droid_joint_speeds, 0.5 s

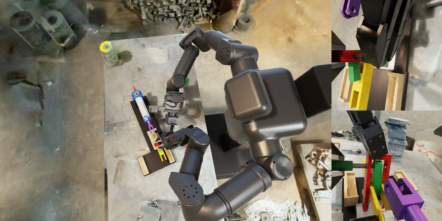R joints -23 -53 57 -119 -115 23 -13, 320 7 131, 23 86 -45, 14 -49 -86, 16. L joints 73 159 44 -137 -23 58 -55, 376 40 157, 53 -3 -85, -29 93 -21, 18. Camera 364 209 1220, -4 -31 -95, -99 12 0

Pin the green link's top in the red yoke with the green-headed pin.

[-0.08, 0.01, 0.00, 0.07, -0.06, 0.14, 0.03, 1.00, 0.00, 0.00, 0.00, 0.00, 0.00, 0.00, 0.00, 0.84]
